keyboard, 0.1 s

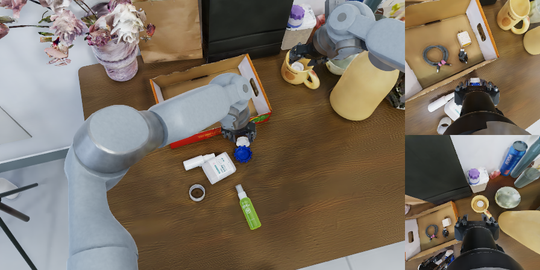R 279 909 633, -10 94 32, 99 12 -4, 53. L 118 1022 439, 21 98 5, 97 -21 -11, 44. Camera 1047, 0 91 41, 100 0 0

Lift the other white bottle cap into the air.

R> a9 r3 s15 q1 j3 L> r8 s1 x13
